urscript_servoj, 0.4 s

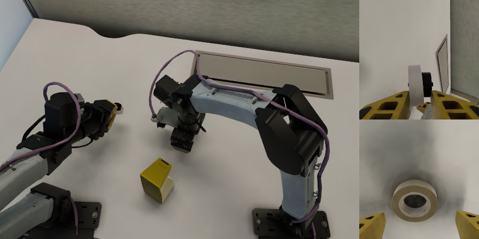R joints 50 115 82 -57 0 -21, 237 -25 34, 1 1 -100, 95 -31 1, 68. L joints -16 52 20 -1 14 -82, 271 193 113, 72 -44 -54, 46 -28 84, 20. Camera -113 -14 792, 47 2 -88, 4 -100 0
servoj([0.8810, 2.0007, 1.4318, -0.9923, 0.0050, -0.3718]) # right
rq_move(72) # right
servoj([-0.2740, 0.9122, 0.3441, -0.0179, 0.2393, -1.4249]) # left
rq_move(202) # left

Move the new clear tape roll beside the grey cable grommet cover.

servoj([0.8872, 2.0246, 1.4153, -0.9610, 0.0037, -0.3687]) # right
rq_move(71) # right
rq_move(212) # left
